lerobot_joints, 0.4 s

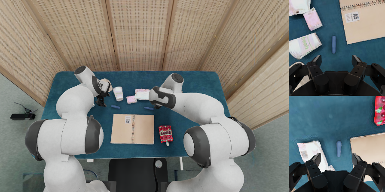R joints -13 19 23 -126 12 148 55, 562 -116 119, 4 25 -97, -98 19 0, 73. L joints -21 21 25 -119 -31 130 81, 564 234 125, -5 -26 -97, -98 19 0, 72. Camera 56 -16 1121, 48 -1 -88, 1 -100 2
{"right_j1.pos": -12.5, "right_j2.pos": 19.0, "right_j3.pos": 22.9, "right_j4.pos": -125.9, "right_j5.pos": 12.4, "right_j6.pos": 147.8, "right_j7.pos": 54.8, "right_grip.pos": 85, "left_j1.pos": -20.9, "left_j2.pos": 21.1, "left_j3.pos": 24.6, "left_j4.pos": -119.4, "left_j5.pos": -31.2, "left_j6.pos": 130.4, "left_j7.pos": 80.6, "left_grip.pos": 85}

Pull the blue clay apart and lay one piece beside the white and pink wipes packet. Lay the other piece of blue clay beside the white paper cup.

{"right_j1.pos": -12.9, "right_j2.pos": 18.8, "right_j3.pos": 23.0, "right_j4.pos": -125.9, "right_j5.pos": 12.5, "right_j6.pos": 147.6, "right_j7.pos": 54.6, "right_grip.pos": 85, "left_j1.pos": -20.8, "left_j2.pos": 21.2, "left_j3.pos": 24.7, "left_j4.pos": -119.3, "left_j5.pos": -31.1, "left_j6.pos": 130.4, "left_j7.pos": 80.6, "left_grip.pos": 85}
